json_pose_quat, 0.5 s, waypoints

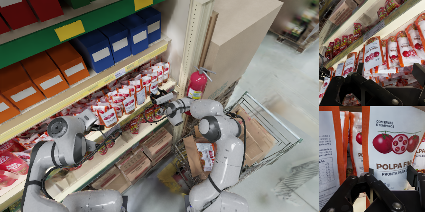R 785 15 74, 87 50 1, 50 -87 -2, 59. L 349 330 293, 47 1 -88, 2 100 3, 89. Camera -93 -9 1133, 57 -1 -82, -1 -100 1
{"right": {"position": [0.785, 0.015, 0.074], "rotation": [0.190, -0.683, -0.175, -0.684], "gripper": 0.059}, "left": {"position": [0.349, 0.330, 0.293], "rotation": [0.242, 0.015, 0.970, 0.011], "gripper": 0.089}}

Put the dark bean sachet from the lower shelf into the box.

{"right": {"position": [0.731, -0.009, 0.079], "rotation": [0.187, -0.685, -0.200, -0.675], "gripper": 0.089}, "left": {"position": [0.322, 0.355, 0.264], "rotation": [0.179, -0.126, 0.976, -0.008]}}
